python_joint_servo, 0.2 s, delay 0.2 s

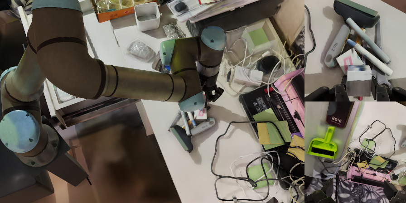R joints 44 -126 110 -95 -70 -41, 378 -368 433, 47 1 -88, 0 100 1, 88. L joints 60 -60 99 -125 -107 -46, 542 52 45, -21 -21 -95, -31 94 -14, 42. Camera 115 -175 1371, 21 24 -95, 76 -65 0
right.servo_j([0.774, -2.199, 1.918, -1.654, -1.221, -0.715])
right.gripper.move(0.088)
left.servo_j([1.044, -1.054, 1.726, -2.176, -1.874, -0.806])
left.gripper.move(0.042)

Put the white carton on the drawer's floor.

left.servo_j([1.068, -1.198, 1.809, -2.112, -1.844, -0.747])
